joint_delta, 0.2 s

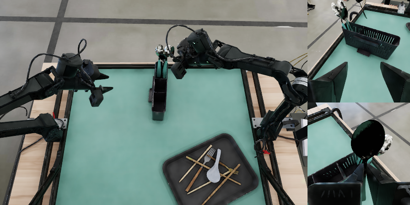R joints -36 96 75 -20 -2 2, 277 -70 206, 41 63 -66, 81 -58 -4, 5. L joints 40 53 41 -26 14 10, 156 206 221, 30 -75 -58, -93 -38 1, 50. Camera -298 21 1016, 42 0 -91, 0 -100 -1

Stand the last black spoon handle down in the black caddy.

R549533533608511441495 L500500500500500500501
